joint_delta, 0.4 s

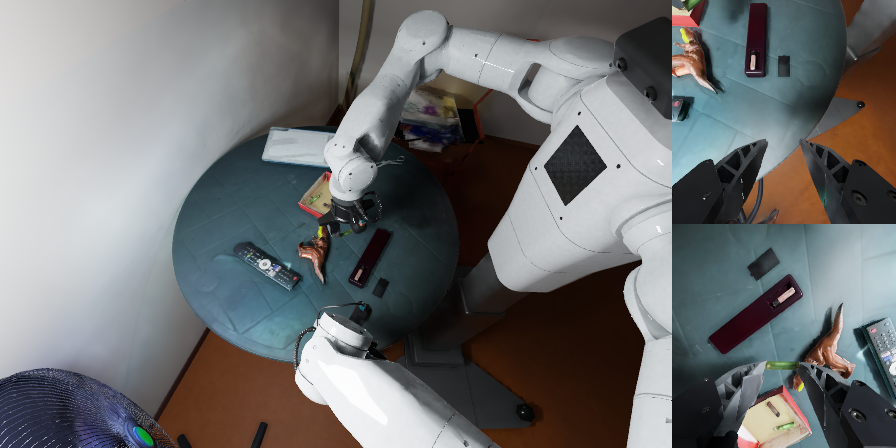R joints -2 -55 -17 -98 10 33 66, 398 -95 98, 0 1 -100, 89 46 1, 44. L joints 8 -33 13 -94 -17 4 -66, 367 176 85, -16 -34 -93, -90 44 0, 41. Camera 398 336 753, 3 -57 -82, -100 -5 0

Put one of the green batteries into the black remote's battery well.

R497440473494453400498490 L500500500500500500500499
